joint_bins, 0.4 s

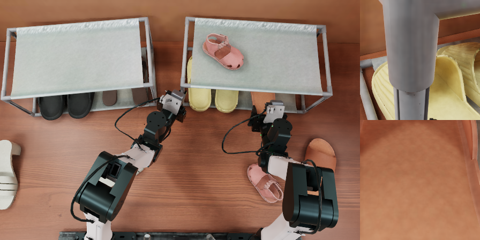R joints -8 114 40 47 -3 -3, 464 -306 44, 88 -7 -46, -8 -100 2, 78. L joints -27 122 56 58 2 1, 495 0 125, 87 -47 -14, -48 -88 0, 12. Camera 152 6 969, 28 0 -96, 1 -100 0

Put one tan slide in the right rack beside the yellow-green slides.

129 140 134 140 130 130 165 128 128 128 128 128 128 0
